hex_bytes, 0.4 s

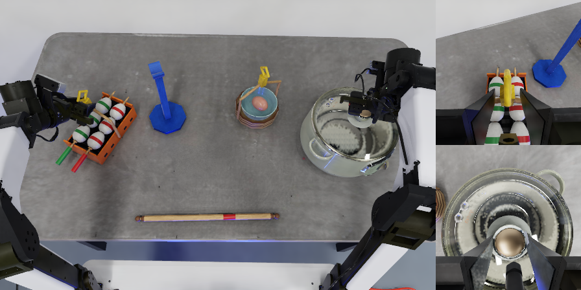R 395 669 435, 7 95 31, 98 0 -22, 44. L -343 688 471, 34 62 71, 90 -1 -43, 36. Camera 852, 2 89 45, 100 -2 0

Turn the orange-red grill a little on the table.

8007FE80D7F58087FC2FE7F77F78078117FC7FDFFF
